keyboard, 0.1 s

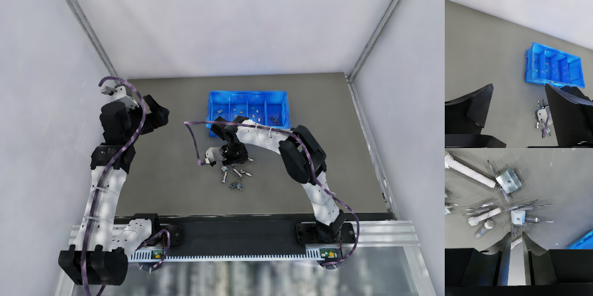R 36 927 441, -8 100 -3, -31 1 95, 17. L -250 651 480, 13 37 92, 92 -39 3, 84. Camera 952, -4 88 47, 100 4 0

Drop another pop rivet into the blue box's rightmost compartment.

-
